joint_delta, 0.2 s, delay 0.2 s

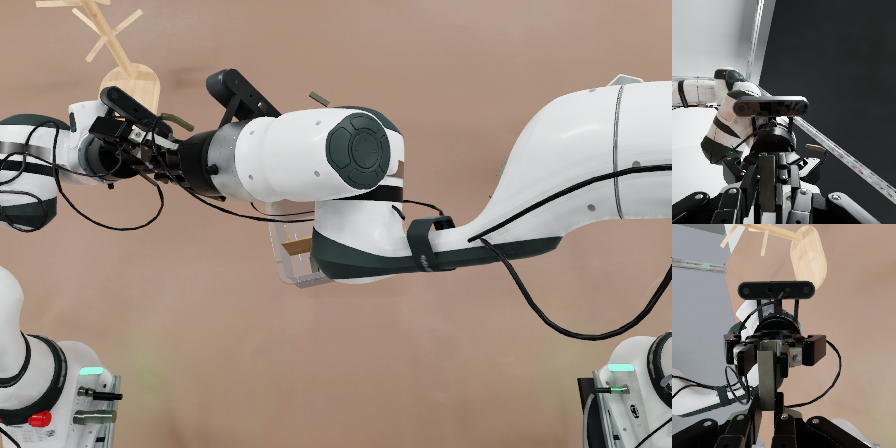R joints 62 20 10 -101 -29 173 118, 232 262 398, 26 74 -62, -23 -58 -79, 15. L joints 61 37 -59 -150 -69 75 66, 271 265 389, -27 -71 66, 25 61 75, 32. Camera -93 20 1037, 36 1 -93, -1 -100 -1

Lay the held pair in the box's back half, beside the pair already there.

R502501498502499501502485 L510460492485491495507468
